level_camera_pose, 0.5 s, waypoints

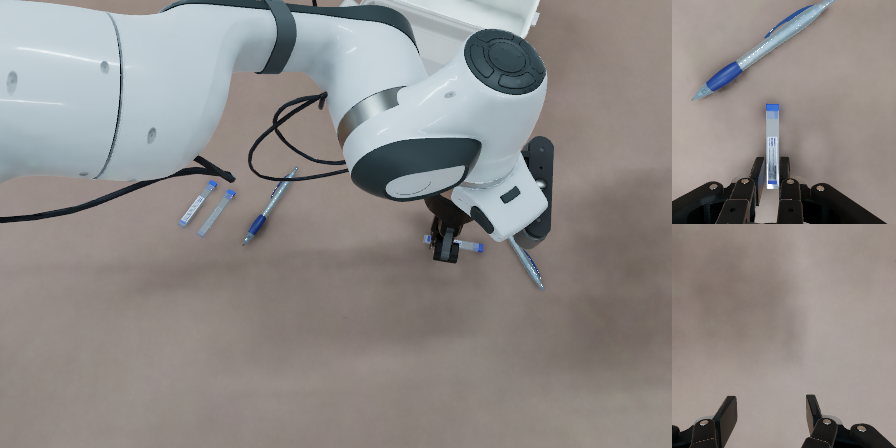R 484 676 436, 0 100 0, -14 0 99, 61. L 142 784 356, 0 100 0, -17 0 -99, 17. Camera 799, 1 90 43, 100 -1 0
R621669359500600500486500599061 L535696339500600500483500401017

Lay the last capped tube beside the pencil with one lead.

R621669359500600500486500599060 L528680339500600500483500402057
